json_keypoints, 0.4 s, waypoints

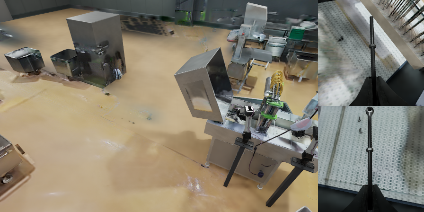R 399 -205 211, 57 24 -78, 17 -97 -17, 5. L 413 349 203, 47 -66 -59, -57 -74 37, 5. Camera -1798 515 1912, 68 38 -62, 49 -87 0
{"right": {"points": [329.9, -233.2, 304.7, 396.7, -192.8, 212.7, 400.8, -216.8, 208.4]}, "left": {"points": [356.3, 427.8, 273.0, 405.7, 339.7, 207.0, 419.7, 357.8, 198.0]}}

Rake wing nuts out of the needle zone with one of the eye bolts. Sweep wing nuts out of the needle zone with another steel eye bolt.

{"right": {"points": [192.1, -256.4, 323.5, 266.1, -253.1, 228.6, 263.9, -273.0, 228.3]}, "left": {"points": [204.2, 427.4, 301.8, 278.0, 369.5, 226.2, 287.5, 387.0, 224.7]}}
